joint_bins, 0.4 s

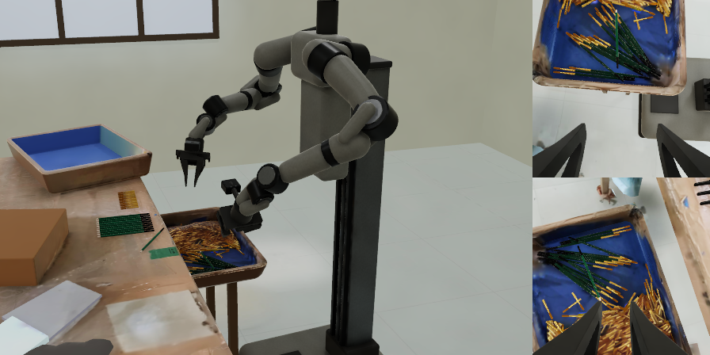R joints 16 60 -9 -147 -5 47 -48, 407 -125 48, 27 48 -83, 93 -35 10, 22. L joints -10 72 -44 -119 7 9 -43, 360 137 -6, 1 -61 -79, -100 -4 1, 59. Torso joints 680. Base. Camera 860 1616 716, -35 -87 -34, -93 37 0

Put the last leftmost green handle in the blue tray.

86 95 76 144 111 164 136 68 127 137 129 127 132 123 128 171 128 128 128 128
